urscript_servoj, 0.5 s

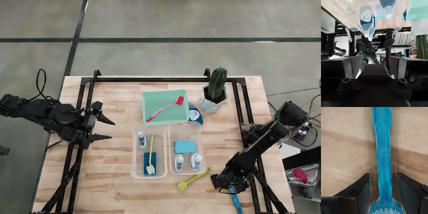R joints 46 90 39 -29 -18 -58, -220 -314 17, -32 -10 -94, -26 96 -1, 28. L joints -16 40 50 -40 -8 -2, -49 212 294, -12 -88 -47, 99 -15 3, 49. Camera -297 13 1043, 42 0 -91, 0 -100 0
servoj([0.8027, 1.5774, 0.6744, -0.5092, -0.3152, -1.0113]) # right
rq_move(167) # right
servoj([-0.2840, 0.6976, 0.8689, -0.7047, -0.1369, -0.0406]) # left
rq_move(97) # left

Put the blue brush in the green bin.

servoj([0.7485, 1.4821, 0.7356, -0.6822, -0.3230, -1.0677]) # right
rq_move(255) # right
rq_move(95) # left
